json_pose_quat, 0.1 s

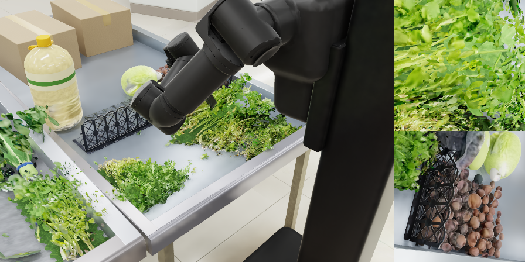R 368 -332 246, 76 22 -61, 27 -96 -1, 108. L 378 -52 127, -5 -50 -87, -100 10 0, 20. Camera -503 812 846, 61 -56 -56, -67 -74 0
{"right": {"position": [0.368, -0.332, 0.246], "rotation": [0.064, -0.887, -0.123, -0.440], "gripper": 0.108}, "left": {"position": [0.378, -0.052, 0.127], "rotation": [0.193, 0.649, -0.715, 0.172], "gripper": 0.020}}

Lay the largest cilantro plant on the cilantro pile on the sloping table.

{"left": {"position": [0.383, -0.044, 0.147], "rotation": [0.191, 0.649, -0.715, 0.176], "gripper": 0.016}}
